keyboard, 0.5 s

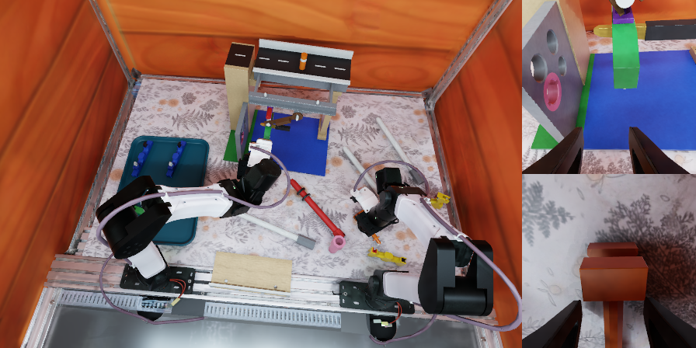R 338 921 316, -4 100 8, 86 -1 50, 44. L 8 801 489, 11 40 91, 99 6 -15, 34. Camera 940, 1 88 47, 100 -2 0

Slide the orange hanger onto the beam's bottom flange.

R> x44
